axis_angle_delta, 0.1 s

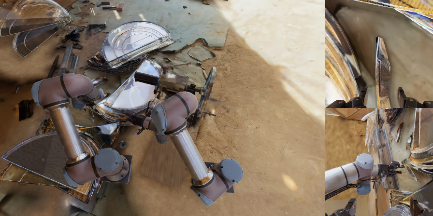R 331 315 328, 33 92 -23, -8 -21 -97, 88. L 500 703 66, -1 0 -100, -46 89 0, 52. Camera -185 34 1357, 50 2 -87, 8 -100 2

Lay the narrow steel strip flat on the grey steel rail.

right position: 0.0 0.0 0.0; gripper: 8.7
left position: -0.1 0.2 -0.5; rotation: 0.14 -0.97 0.17 0.2; gripper: 5.3
